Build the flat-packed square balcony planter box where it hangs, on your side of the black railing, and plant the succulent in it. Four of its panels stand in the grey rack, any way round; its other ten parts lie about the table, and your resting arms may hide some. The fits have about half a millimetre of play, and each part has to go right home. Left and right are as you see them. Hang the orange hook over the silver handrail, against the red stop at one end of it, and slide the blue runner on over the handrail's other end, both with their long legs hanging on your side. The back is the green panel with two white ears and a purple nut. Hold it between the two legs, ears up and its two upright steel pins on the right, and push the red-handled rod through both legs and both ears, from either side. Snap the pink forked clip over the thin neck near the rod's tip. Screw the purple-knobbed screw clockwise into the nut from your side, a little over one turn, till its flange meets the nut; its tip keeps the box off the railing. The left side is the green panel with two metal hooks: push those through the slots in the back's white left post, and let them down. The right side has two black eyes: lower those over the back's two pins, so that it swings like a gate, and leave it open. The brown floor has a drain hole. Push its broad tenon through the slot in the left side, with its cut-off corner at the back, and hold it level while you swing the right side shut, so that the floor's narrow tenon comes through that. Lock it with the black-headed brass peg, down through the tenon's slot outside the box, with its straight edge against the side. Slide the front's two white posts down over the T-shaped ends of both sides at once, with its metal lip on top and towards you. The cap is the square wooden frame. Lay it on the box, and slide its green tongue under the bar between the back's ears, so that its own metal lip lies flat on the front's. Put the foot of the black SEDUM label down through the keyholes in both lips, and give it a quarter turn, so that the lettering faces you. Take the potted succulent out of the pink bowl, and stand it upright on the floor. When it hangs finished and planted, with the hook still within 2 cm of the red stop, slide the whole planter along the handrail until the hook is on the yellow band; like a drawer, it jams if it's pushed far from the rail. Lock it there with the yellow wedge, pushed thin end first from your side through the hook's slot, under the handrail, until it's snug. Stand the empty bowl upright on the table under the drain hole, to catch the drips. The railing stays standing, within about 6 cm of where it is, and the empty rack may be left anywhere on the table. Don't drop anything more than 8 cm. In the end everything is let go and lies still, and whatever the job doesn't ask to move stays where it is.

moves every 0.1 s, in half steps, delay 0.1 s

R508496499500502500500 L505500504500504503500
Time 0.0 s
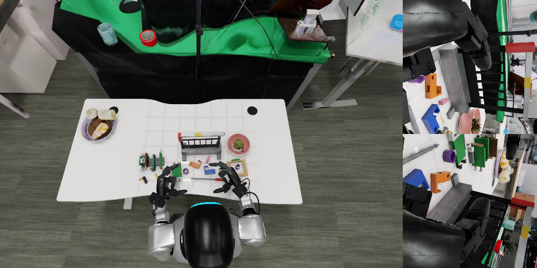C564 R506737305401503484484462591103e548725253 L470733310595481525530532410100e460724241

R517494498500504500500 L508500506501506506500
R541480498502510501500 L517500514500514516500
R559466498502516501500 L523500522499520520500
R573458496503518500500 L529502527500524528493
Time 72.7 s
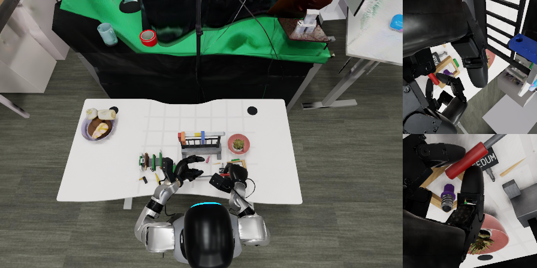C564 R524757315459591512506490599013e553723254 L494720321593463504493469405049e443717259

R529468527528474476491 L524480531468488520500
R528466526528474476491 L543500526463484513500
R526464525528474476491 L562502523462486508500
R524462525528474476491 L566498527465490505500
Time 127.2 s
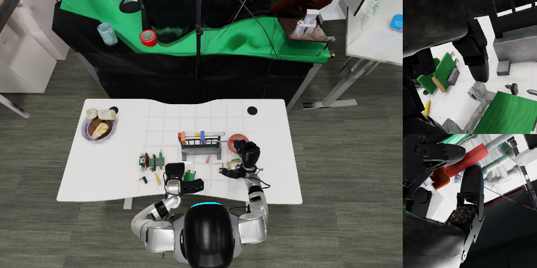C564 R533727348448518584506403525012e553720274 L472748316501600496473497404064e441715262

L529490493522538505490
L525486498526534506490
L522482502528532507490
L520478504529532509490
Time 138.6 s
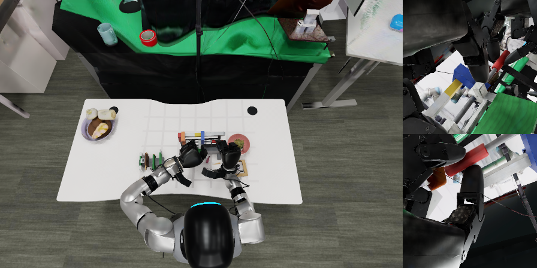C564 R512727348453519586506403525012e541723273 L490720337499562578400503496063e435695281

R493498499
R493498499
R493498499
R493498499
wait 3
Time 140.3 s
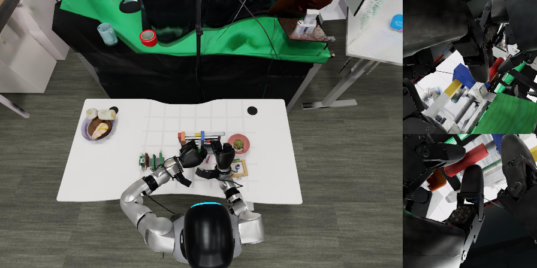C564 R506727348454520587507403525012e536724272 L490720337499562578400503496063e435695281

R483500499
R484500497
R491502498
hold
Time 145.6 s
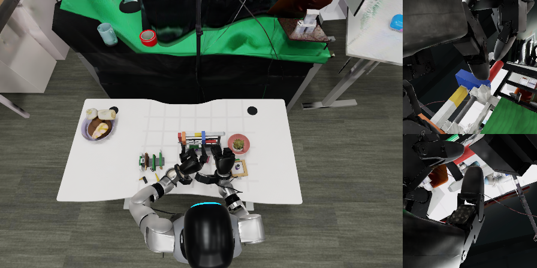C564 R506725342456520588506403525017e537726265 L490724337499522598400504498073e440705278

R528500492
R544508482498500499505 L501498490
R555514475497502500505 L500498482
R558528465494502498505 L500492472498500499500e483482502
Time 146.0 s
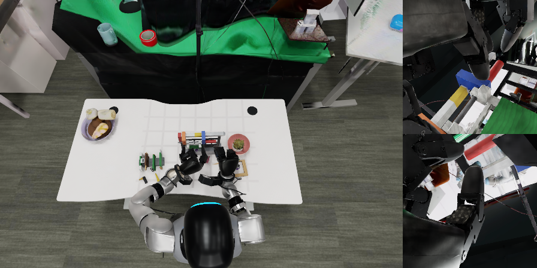C564 R512727339457522587504404526017e541726263 L490724336499523597400504498073e440705278

R555534460493502496505 L501488467e482478503
R548534462494502495505 L501488467498500496500
R545534459494500485506 L500482479492496488500
R547536453494498476506 L501470490489494483500
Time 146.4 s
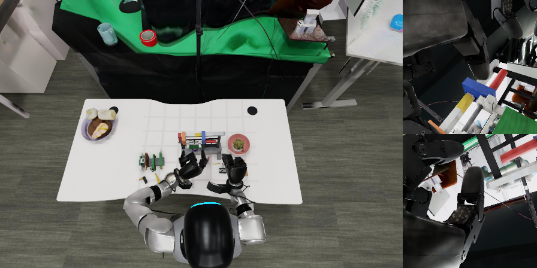C564 R521734332459529586500405531017e547725255 L489722331498523597400505497073e437702278

R538526461495498478506 L499474494487496484500
R527514473499496473506 L499464502484494479500
R521508481499494467505 L499456504478492474500e489470509
R522506487499492457505 L503448503471492473500e485462511
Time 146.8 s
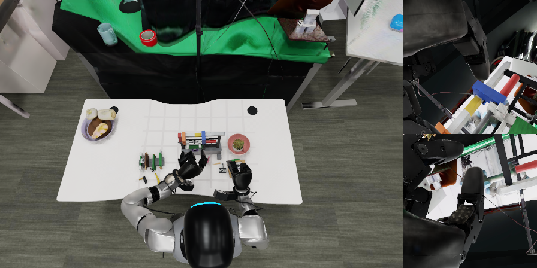C564 R527738325461537584485407534018e552723250 L489717330498532595401515493073e435699277

R519502493500492456505 L505454497464492475500
R517494501502494454506 L507462495459494487500
R516492506502496454506 L506458499460496495500
R517486511504498454506 L492464516465492510500
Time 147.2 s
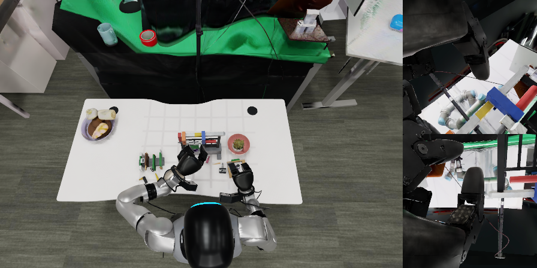C564 R530739324466546582459414532019e558721249 L489708331498550586404524484073e432692279

R517484514507500454505 L476474529469488521500
R519476518509502455505 L454482545472480521500
R519472521510504456505 L439486551473474514500
R517476517509504471505 L447492542481478507500
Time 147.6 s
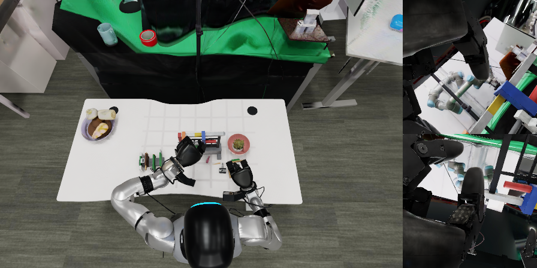C564 R532736326478551583437427528019e562718250 L486703336486564576404510474073e431683281

R517470520510506469505 L448490534481478495500
R522464524511508465505 L443490531479476488500
R522446529515512458506 L442486529477474478500
R522438529517514457506 L450486523479476472500
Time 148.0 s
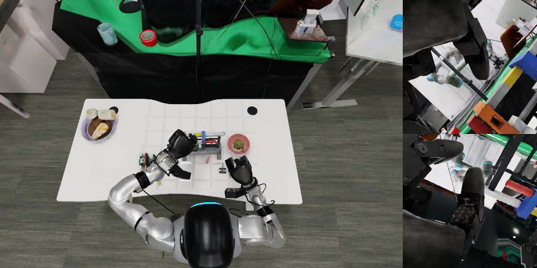C564 R534731329489550586424440526019e565716253 L477704342479575563408507461073e430680281

R516446521503514469506 L457486517480478468500
R510458513488514480506 L460488511480480465500
R497490500473510498506 L465490507480482462500
R491518492467504511506 L468490504484482460500
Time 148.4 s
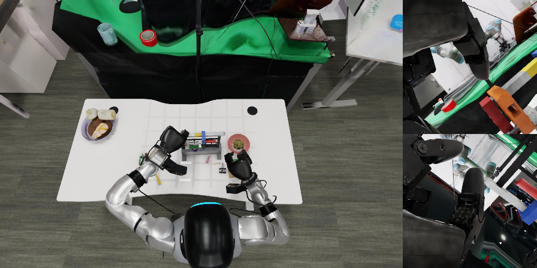C564 R536724332503552585416455531020e568714255 L470703344486586549415515449073e429679279

R486540486463500519505 L469488503485482459500
R481550482461496522505 L470488501485484459500
R478554479461496522505 L472488503485484459500
R477558478458496522505 L472490500486484460500
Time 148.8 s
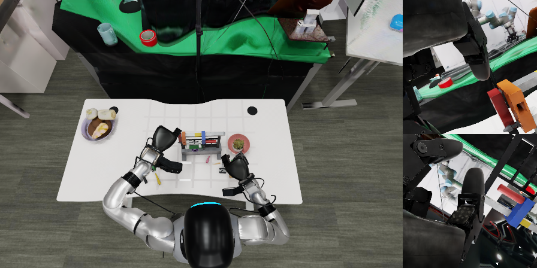C564 R531730328495569572420454539021e567715255 L465704344502593538425526439073e427679276

R474562475458496522506 L469494497486484460500
R471562476458496522506 L468498494485486459500
R465564476461496519506 L465516489481488466500
R461564478460496516505 L462532484478492474500
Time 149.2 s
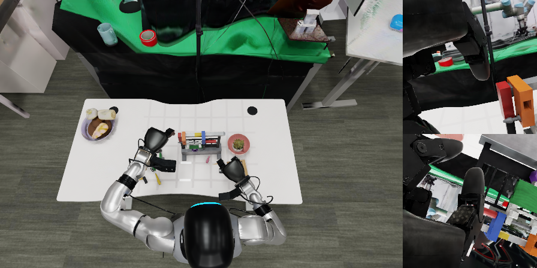C564 R524740323483583554425454547021e565717255 L459706342520594527437534430073e425680273

R473548485473496511505 L469524490484494484500
R472548487475496505506 L475520492487498494500
R466554487473496501505 L478526492487500503500
R458560488470496501505 L478534489486500504500
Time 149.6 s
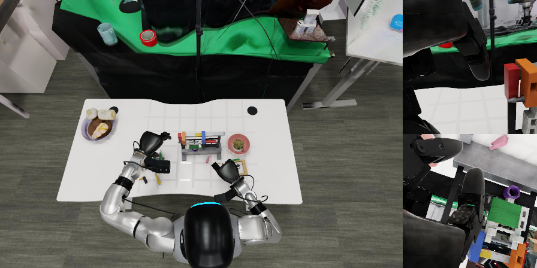C564 R517749319476589538426458552022e561719257 L455712339527595517440530426073e425682271

R458566494478494489505 L481528492489500504500
R456568500481490479505 L484520494492500504500
R467558501489490475505 L486512498
R477548509497492469505 L489504501
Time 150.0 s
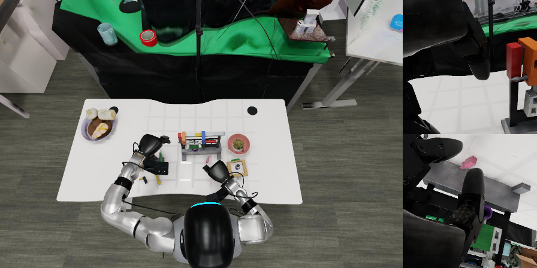C564 R509758317480595525420469552022e555722262 L454717338525596510438524425073e425682271

R482542519507492464505 L490500502
R484530531515492460505 L492498504
R493524536521492460505 L491496505
R499512538524494462505 L491496505
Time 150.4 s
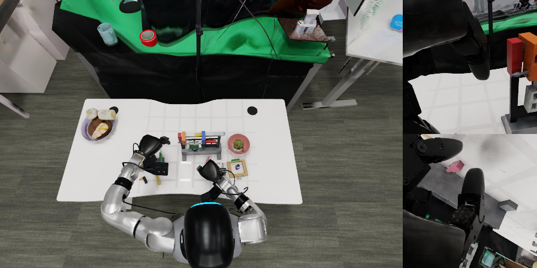C564 R505764321497596529412484545022e550723268 L454718337525596509438523425073e425683271

R499504538523494467505 L491496505
R501500530518496476505 L493494505
R502496525515498482505 L495496503
R504494524513500487505e501490524 L497496503
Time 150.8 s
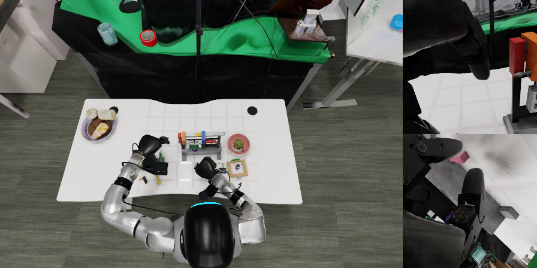C564 R505764327512590541408494539022e547722272 L453718337525596509439523424073e425683271

R502492525513500487505e503488528 L497496503
R503494521511500491505 L499496502
R503496518509502492505
R506494521511502491505
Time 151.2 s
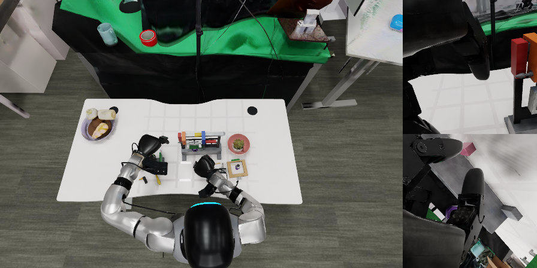C564 R504763330517586548407498537022e547721276 L452718338525596510439523424073e425683271

R505492519509502492505
R504494514505502497505e502492517
R504496511503502500505e504492514
R505498509502504501505
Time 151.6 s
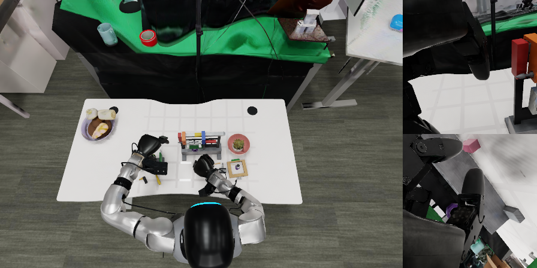C564 R504762332520583552407500536022e546720277 L452717338525596510439523424073e425683271

R505498507502504501505
R505496509502504501505
R504496508502504501505
R505498507500502500505
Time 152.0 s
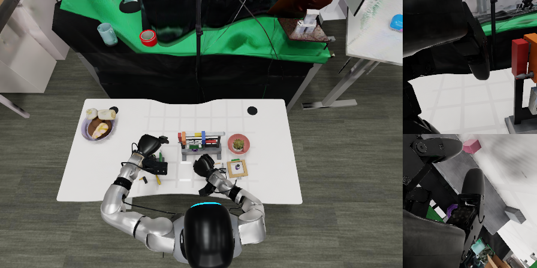C564 R505762332521583552407500536022e547720278 L452717338525596510439523424073e425683271

R502496504500502500505
R500498503500500500505
R500500500500500500505
R500500500500500500505
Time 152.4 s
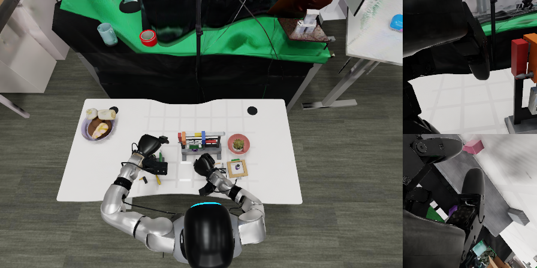C564 R505762333521583552407500537022e547720278 L452717338525596510439523424073e425683271

R500500500500500500505
R503508505
R505516512
R507526519500502500496
R509530523
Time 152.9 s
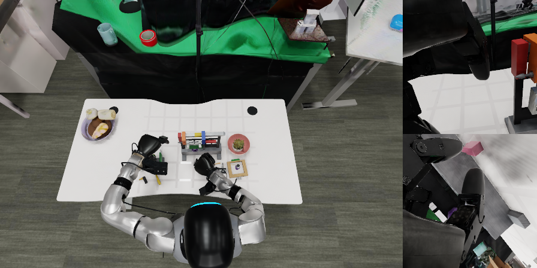C564 R505763334521583552407500537022e546720279 L452717338525596510439523424073e425683271

R509528518
R510522513
R506516508
R503510505
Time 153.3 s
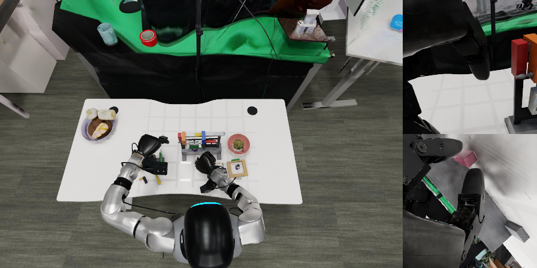C564 R507767337521583552407500538022e543719281 L452717338525596510439523424073e425682271

R502506504498500499479
R503506500498500499479e501494508
R503506497498500499487
R499506494498500499494
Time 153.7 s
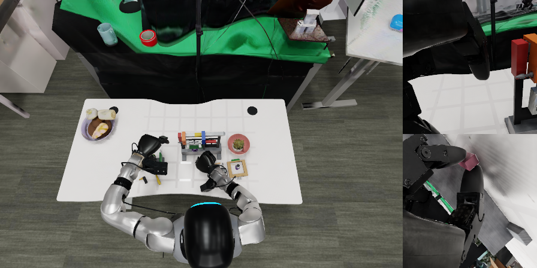C564 R507768338521583553407499538010e542719281 L452717338525596510439523424073e425682271

R501506496498500499494
R501506496498500499494
R503506497
R503504497
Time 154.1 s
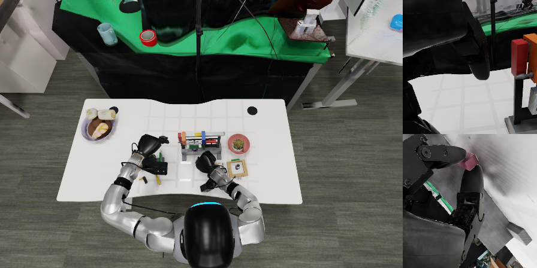C564 R507768338521582553407499538010e542719282 L452717338525596510439523424073e425682271

R501504498
R501504498
R501504498
R501504498
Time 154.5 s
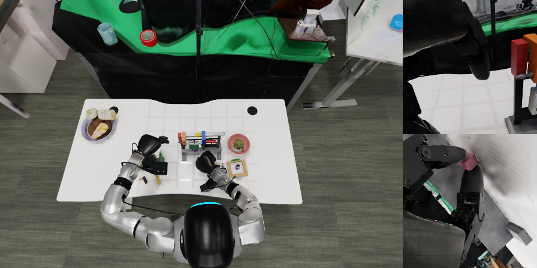C564 R507768338521582553408499538010e542719282 L452717338525596510439523424073e425682271

R503504497
R503504497
R503496497
R501486498
R500466497
R497448500
R501446496503498505494
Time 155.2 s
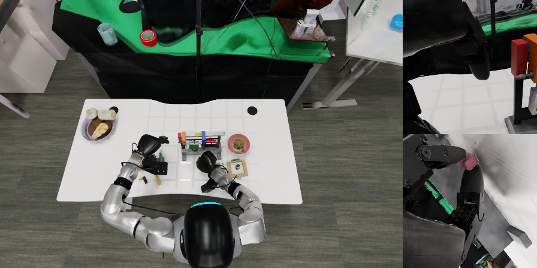C564 R508766337523583550408503539010e545718282 L452717338525596510439523424073e425682271

R505458491503498505494
R512468489506500505494
R508472494506500505494
R507472498506500505494
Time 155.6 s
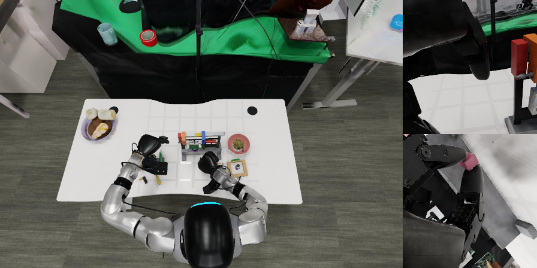C564 R510762334523584550407503538010e550717281 L452717338525596510439523424073e425682271

R505476504506502505494
R507472501506502505494
R510468498506502505494
R507470501506500505494
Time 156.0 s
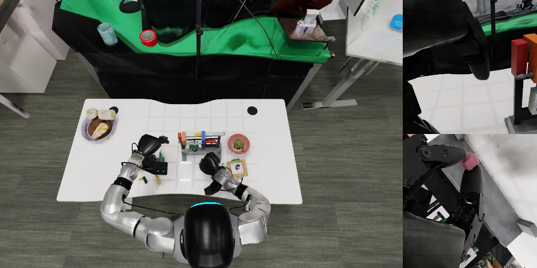C564 R512760333523584550408503538010e553717279 L452717338525596510439523424073e425682271

R499476504506500505494
R496482507506500505494
R498484509506502505494
R498486509505502504494
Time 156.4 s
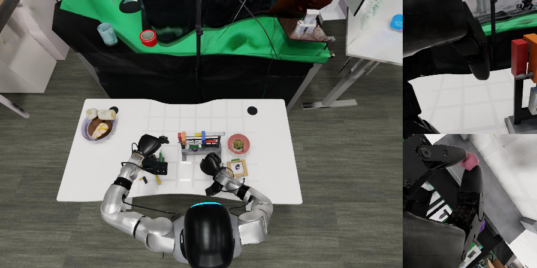C564 R513758332523583550407502538010e555716279 L452717338525596510439523424073e425682271

R498486509505502504494
R499488507
R498490506
R499494504
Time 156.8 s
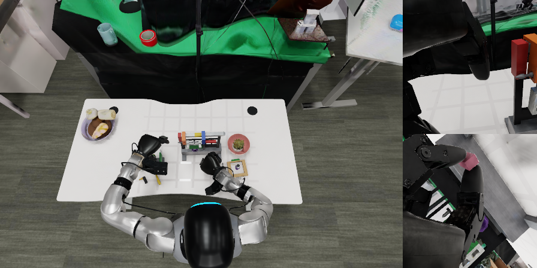C564 R513757333522583551408501538010e555716279 L452717338525596510439523424073e425682271

R500496503
hold
hold
hold
hold
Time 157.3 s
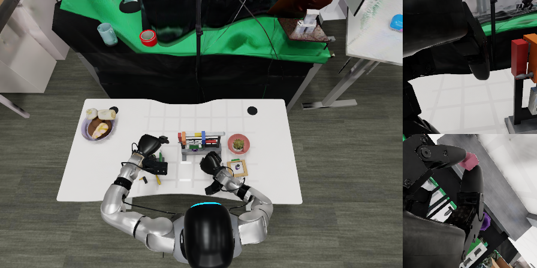C564 R513756333522583552408500538010e555716279 L452717338525596510439523424073e425682271

hold
R501506496500496497494
R501510490498494496494
R504522477493488486494
R507532464491482480494
R505530460492476472494
R501522462494472469494
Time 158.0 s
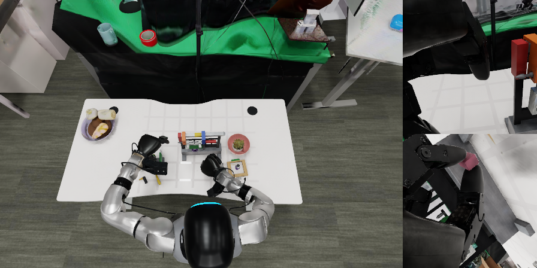C564 R514759330524582551406508532010e556715279 L452717338525596510439523424073e425682271

R485494480507472470494
R473468498519472474494
R449452505527472483494
R438448503529472490494
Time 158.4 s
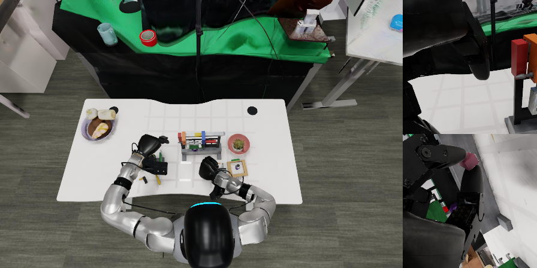C564 R512755329528575560404521518010e557713282 L452717338525596510439523424073e425682271

R428464489525470498494e474490531
R421480479519466503494e471490528
R440496476512474502494
R439496480506476505494
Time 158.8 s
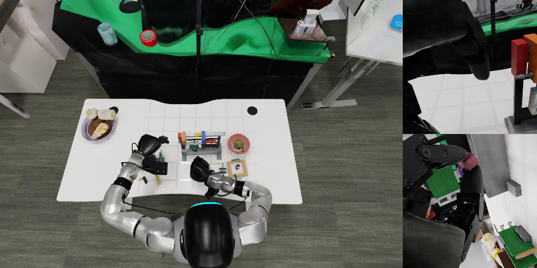C564 R499748329516565575402520503010e553711287 L452717338525596510439523424073e425682271

R435488490508478506494
R437484494508478509494
R446460515511486512494e467476533
R449432536514494514494e468464541
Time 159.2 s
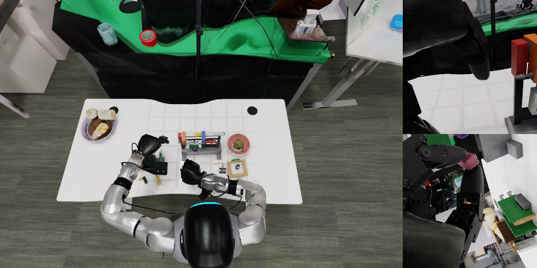C564 R487745328502561579402515491010e547711290 L452717338525596510439523424073e425682271

R451422540511500517494
R463430535506504518494
R480448530505506512494
R488460524504504508494
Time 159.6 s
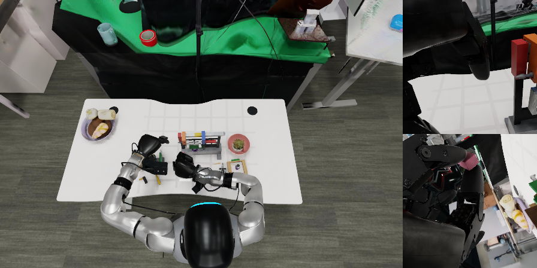C564 R479733334494555584401507489010e543706295 L452717338525596510439523424073e425682271

R494480513
R499490510
R502496507
R501498506
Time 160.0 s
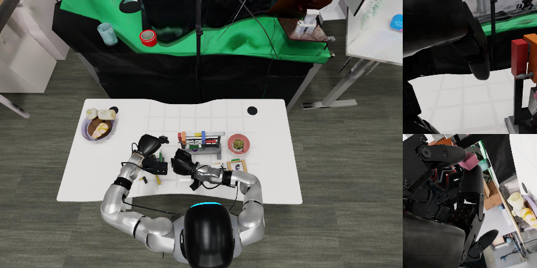C564 R478729336494554584401505490010e542705296 L452717338525596510439523424073e425682271

R501498506
R501498506
R501498506
hold
hold
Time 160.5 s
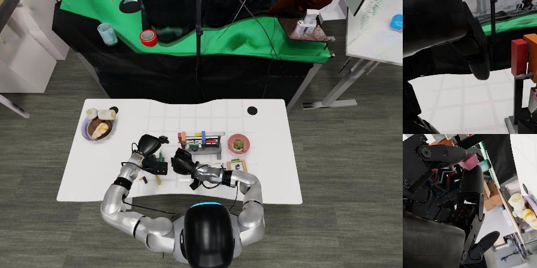C564 R478729336494553584401504490010e542705297 L452717338525596510439523424073e425682271

hold
hold
R499498507500502503494
R498494512
R497492516500504503494
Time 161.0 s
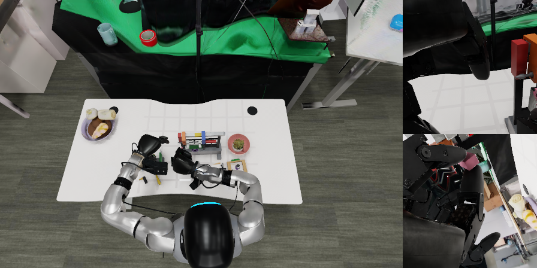C564 R478729337495554584400504491010e541705297 L452717338525596510439523424073e425682271

R497492516
R496494515499502504494
R497494516
R498496512500502503494
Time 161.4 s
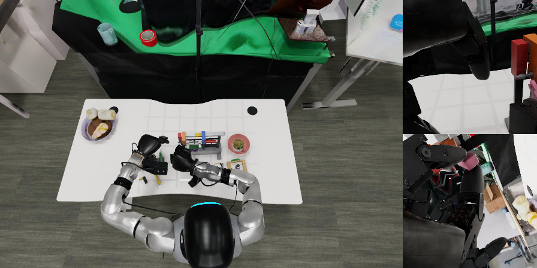C564 R477728340495554584400502493010e540704297 L452717338525596510439523424073e425682271

R499498507
Re499492504
Re501492506
hold
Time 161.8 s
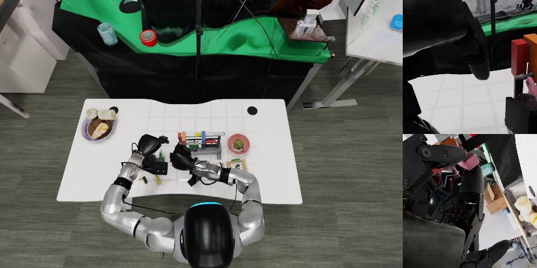C564 R477727341495553584400502493010e539704298 L452717338525596510439523424073e425682271

R503504500
hold
hold
hold
